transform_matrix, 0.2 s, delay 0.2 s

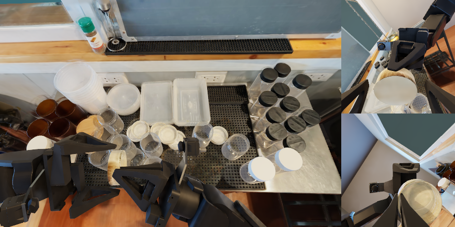R 450 -70 282, 27 91 33, 56 13 -82, 3. L 458 -46 266, 10 -99 -10, -82 -2 -58, 84. Camera 416 -168 576, 45 5 -89, 3 -100 -4
right matrix: 0.782 0.561 0.272 0.450 -0.406 0.127 0.905 -0.070 0.473 -0.818 0.327 0.282; gripper: 0.003
left matrix: -0.571 -0.816 0.095 0.458 -0.134 -0.022 -0.991 -0.046 0.810 -0.578 -0.097 0.266; gripper: 0.084

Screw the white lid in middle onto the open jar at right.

right matrix: 0.785 0.560 0.265 0.447 -0.405 0.140 0.904 -0.065 0.469 -0.817 0.336 0.280; gripper: 0.000
left matrix: -0.565 -0.819 0.101 0.459 -0.146 -0.021 -0.989 -0.046 0.812 -0.573 -0.107 0.263; gripper: 0.086
